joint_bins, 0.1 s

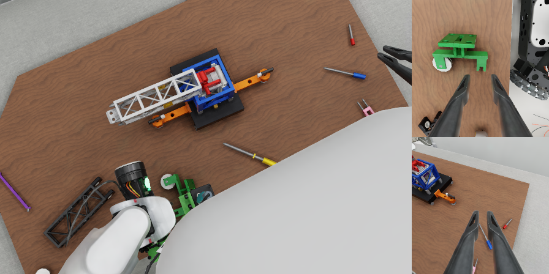R joints 25 -46 -20 -17 47 25 12, 243 -282 174, 85 37 -37, 40 -92 -1, 10. L joints -40 41 -69 -15 -36 -32 60, 186 81 65, -2 -30 -95, -100 9 -1, 24. Camera 151 45 817, 15 -8 -99, -45 -89 0

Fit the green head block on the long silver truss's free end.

128 128 128 128 128 128 128 63 126 127 127 130 128 124 129 157
